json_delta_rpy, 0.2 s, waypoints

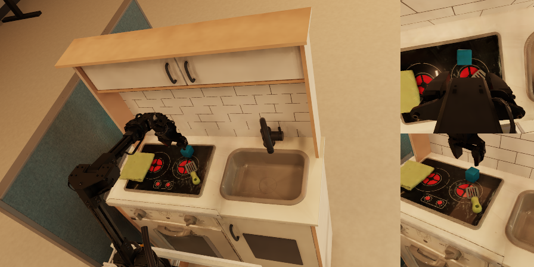R 366 24 95, 22 -3 -97, -14 -99 0, 55. Camera -180 -503 857, 55 43 -71, 29 -90 -32

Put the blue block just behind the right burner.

{"done": true}
